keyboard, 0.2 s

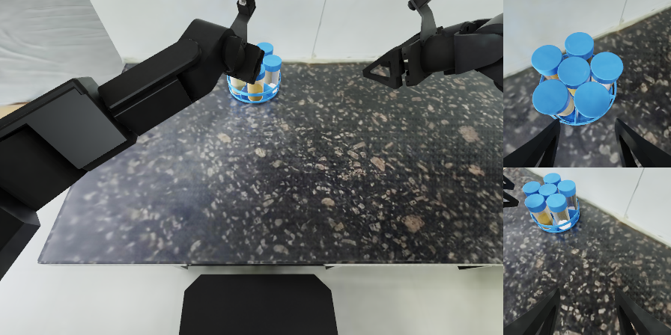R 255 290 404, -48 65 58, 78 2 62, 56. L -12 332 463, 31 70 64, 89 2 -46, 56. Base. Camera 458, 0 87 50, 100 0 0

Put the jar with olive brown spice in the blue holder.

L> a43 r19 s12 i1 e2
